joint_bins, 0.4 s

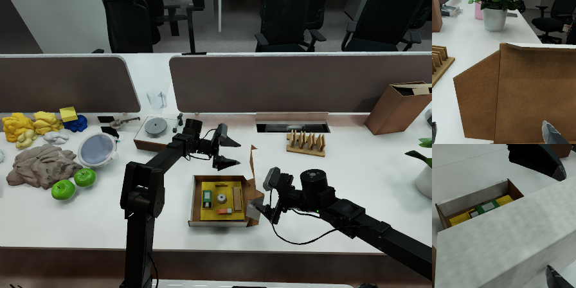R joints 31 73 44 -5 -24 -17, 280 -44 183, 41 76 -50, 88 -48 0, 80. L joints -14 125 100 -24 75 47, 442 21 186, -8 -98 -19, -99 7 7, 79. Camera -66 76 819, 66 3 -75, 2 -100 -2

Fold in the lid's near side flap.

128 128 128 128 128 128 238 125 131 134 118 122 142 240
